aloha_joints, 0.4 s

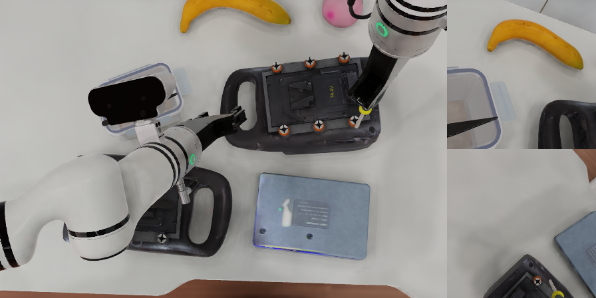R joints 83 81 -130 -71 -91 -98 7, 359 -117 264, 1 -5 -100, -78 63 -3, 20. L joints -35 -97 148 97 -10 -52 262, 387 67 88, 56 -28 -78, 4 -93 36, 50. Camera 139 9 800, 27 7 -96, 2 -100 -7
[-0.618, -1.699, 2.584, 1.697, -0.174, -0.915, 4.574, 0.77, 1.457, 1.406, -2.262, -1.233, -1.590, -1.706, 0.123, 0.31]

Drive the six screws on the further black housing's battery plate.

[-0.599, -1.728, 2.604, 1.681, -0.105, -0.924, 4.571, 0.77, 1.457, 1.406, -2.262, -1.233, -1.590, -1.706, 0.123, 0.00]
